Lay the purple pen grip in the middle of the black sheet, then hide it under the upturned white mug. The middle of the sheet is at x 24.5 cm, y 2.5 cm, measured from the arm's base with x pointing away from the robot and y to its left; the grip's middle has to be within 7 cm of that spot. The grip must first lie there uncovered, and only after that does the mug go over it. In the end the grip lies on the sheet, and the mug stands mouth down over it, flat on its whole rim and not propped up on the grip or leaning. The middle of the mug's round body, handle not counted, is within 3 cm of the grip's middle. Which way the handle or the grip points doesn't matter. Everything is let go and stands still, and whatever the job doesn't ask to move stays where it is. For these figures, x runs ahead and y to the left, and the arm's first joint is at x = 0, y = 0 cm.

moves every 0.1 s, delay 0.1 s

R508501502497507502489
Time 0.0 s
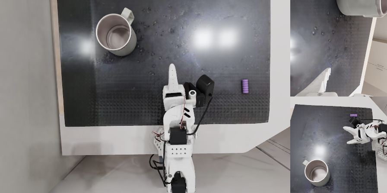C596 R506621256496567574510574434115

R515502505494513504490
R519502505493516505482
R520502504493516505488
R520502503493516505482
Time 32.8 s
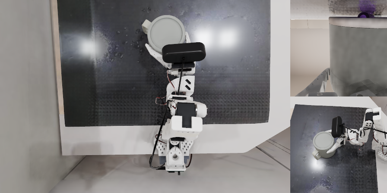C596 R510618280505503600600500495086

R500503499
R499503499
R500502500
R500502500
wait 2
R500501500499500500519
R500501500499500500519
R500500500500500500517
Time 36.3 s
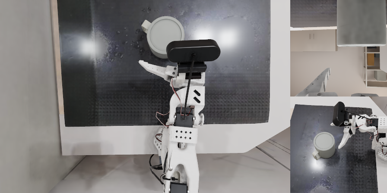C596 R512605272507534594600501492104

hold
hold
hold
hold
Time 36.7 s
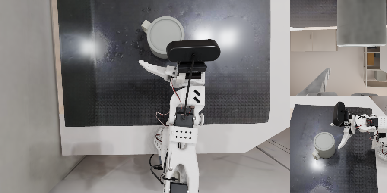C596 R512605272507534594600501492104

done
